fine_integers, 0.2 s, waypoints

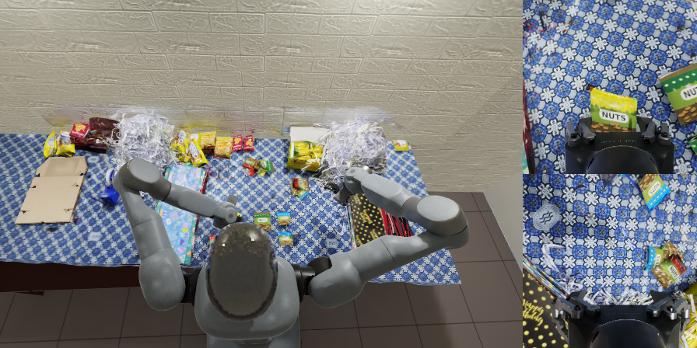R 420 -404 159, 21 6 -98, 70 69 19, 102. L 364 86 71, 29 -2 -96, -35 -93 -8, 73. Camera -90 -27 1339, 48 -3 -88, -4 -100 1
42018,-40425,15915,11633,27303,2084,10161,36402,8626,7138,-30239,5743,-4560,7308

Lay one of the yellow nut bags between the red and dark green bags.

42035,-40414,15935,11656,27299,2092,10180,33206,7440,6988,-30699,4327,-4281,7094
